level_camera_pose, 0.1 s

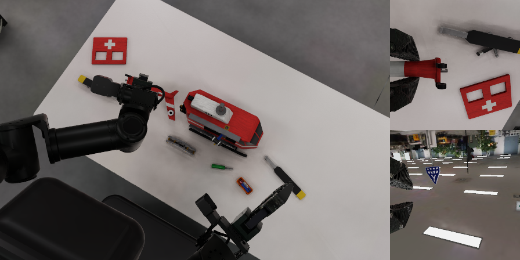R 229 903 105, 70 -39 60, -26 -92 -29, 21. L -172 1131 451, -12 86 49, 29 -44 85, 24. Camera 1179, 0 97 26, 100 0 0
R557726276570461560474408471021 L457783363488586549529456585024

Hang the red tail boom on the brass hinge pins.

R557726276570461560474408471022 L457782364489586550529455585000
